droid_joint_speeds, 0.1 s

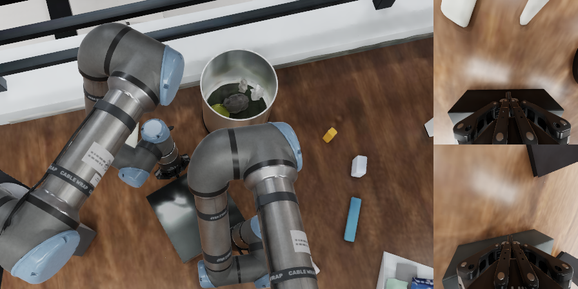R joints -53 -197 -112 35 115 157, 209 -147 49, -30 30 -91, -80 44 41, 0. L joints -89 -186 -107 15 77 -59, 341 94 52, -12 -22 -97, 87 -49 0, 1. Camera 121 -185 1597, 24 13 -96, 49 -87 0

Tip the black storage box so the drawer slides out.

[-0.01, 0.03, -0.01, -0.02, 0.00, -0.01, 1.00, 0.01, 0.03, -0.02, -0.04, -0.01, 0.03, 1.00]
